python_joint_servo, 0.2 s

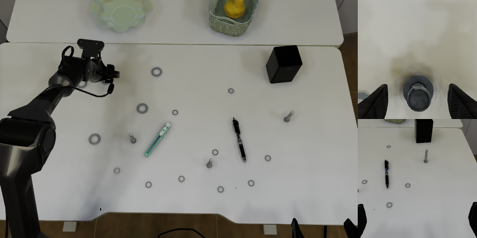R joints 3 -1 -27 -2 64 -1, 103 -306 248, 87 5 -50, 6 -100 1, 100. L joints -6 130 -95 3 31 -5, 543 264 52, 47 -3 -88, -5 -100 0, 57. Camera 21 -19 942, 39 3 -92, 7 -100 0
right.servo_j([0.056, -0.012, -0.470, -0.028, 1.112, -0.013])
right.gripper.move(0.100)
left.servo_j([-0.099, 2.261, -1.658, 0.054, 0.534, -0.081])
left.gripper.move(0.057)

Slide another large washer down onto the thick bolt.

left.servo_j([-0.102, 2.193, -1.661, 0.048, 0.609, -0.077])
